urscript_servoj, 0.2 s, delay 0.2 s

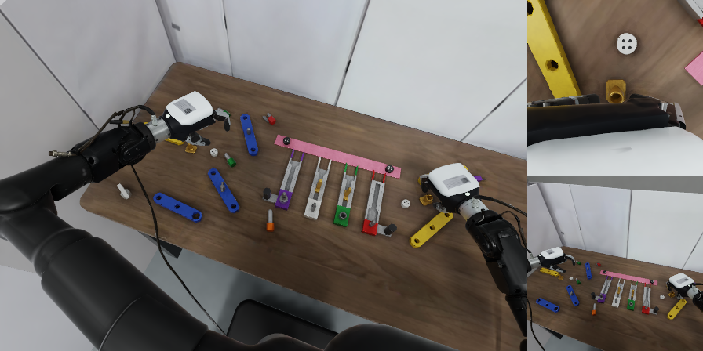R joints -28 -40 33 2 -57 -2 29, 500 -237 29, 0 0 -100, 77 64 0, 35, tips -47 129 170, -43 180 166, -39 122 101, -55 121 97, -76 122 92. L joints -34 77 -61 9 10 -16 16, 447 353 134, 13 -34 -93, 73 -60 32, 49, tips 31 123 178, 29 188 176, 27 120 107, 46 120 106, 67 124 106. Camera 56 99 807, 42 13 -90, 31 -95 0
servoj([-0.4858, -0.7066, 0.5800, 0.0373, -0.9891, -0.0428, 0.5025]) # right
rq_move(163) # right
set_thumb([-0.047, 0.129, 0.170]) # right
set_index([-0.043, 0.180, 0.166]) # right
set_middle([-0.039, 0.122, 0.101]) # right
set_ring([-0.055, 0.121, 0.097]) # right
set_little([-0.076, 0.122, 0.092]) # right
servoj([-0.5952, 1.3444, -1.0676, 0.1550, 0.1786, -0.2823, 0.2847]) # left
rq_move(125) # left
set_thumb([0.031, 0.123, 0.178]) # left
set_index([0.029, 0.188, 0.176]) # left
set_middle([0.027, 0.120, 0.107]) # left
set_ring([0.046, 0.120, 0.106]) # left
set_little([0.067, 0.124, 0.106]) # left

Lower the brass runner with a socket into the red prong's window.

servoj([-0.4859, -0.7010, 0.5862, 0.0613, -0.9868, -0.0559, 0.4915]) # right
rq_move(172) # right
set_index([-0.043, 0.180, 0.167]) # right
servoj([-0.5954, 1.3479, -1.0674, 0.1579, 0.1790, -0.2834, 0.2843]) # left
rq_move(134) # left
